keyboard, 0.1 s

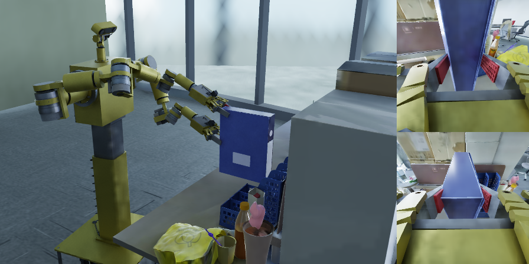R 140 539 1734, 77 41 -48, -53 0 -85, 49. L 122 679 1747, 63 25 -74, -76 0 -65, 56. Base. Camera 941, 0 34 94, 100 0 0

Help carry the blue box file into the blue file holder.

R> x14 L> x7 B 0 -5 0.0
